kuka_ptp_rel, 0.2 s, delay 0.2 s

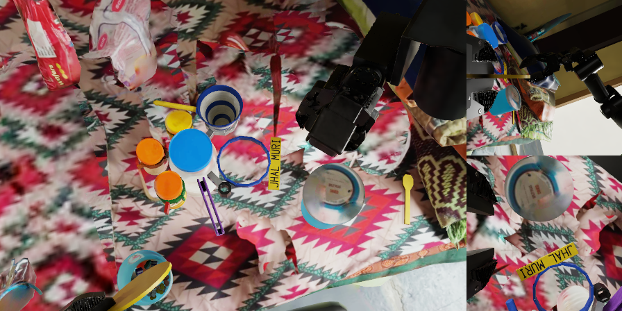R joints -86 -63 97 -112 3 4 73, 411 -219 174, -2 11 -99, 70 71 6, 43. L joints -42 91 -106 -107 1 -64 19, 200 177 238, 39 -92 -2, -85 -36 -38, 5. Camera 158 6 865, 34 -8 -94, -23 -97 0

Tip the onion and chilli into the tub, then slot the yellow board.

R: PTP_REL {A1 2.54, A2 0.71, A3 -3.14, A4 1.14, A5 0.55, A6 0.32, A7 0.80}
R: GRIP(42.0)
L: PTP_REL {A1 -0.51, A2 1.04, A3 0.96, A4 -1.27, A5 1.12, A6 1.00, A7 -2.74}
L: GRIP(0.0)
